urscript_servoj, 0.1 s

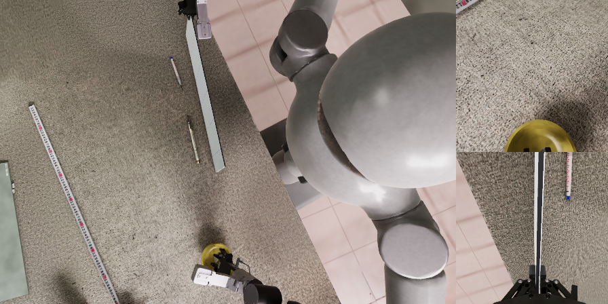R joints -80 40 80 -116 -15 -8 75, 123 -602 154, 18 -18 -97, 95 -24 22, 5. L joints -63 63 91 -108 -75 38 6, 415 169 46, 38 -37 -85, -70 -72 0, 21. Camera 282 -6 996, -7 -14 -99, -89 45 0
servoj([-1.3946, 0.6937, 1.3986, -2.0159, -0.2672, -0.1394, 1.3129]) # right
rq_move(237) # right
servoj([-1.0912, 1.1008, 1.5811, -1.8889, -1.3086, 0.6604, 0.1098]) # left
rq_move(176) # left

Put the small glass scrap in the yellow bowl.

rq_move(255) # right
servoj([-1.0793, 1.0849, 1.5897, -1.8710, -1.2989, 0.6481, 0.1114]) # left
rq_move(255) # left
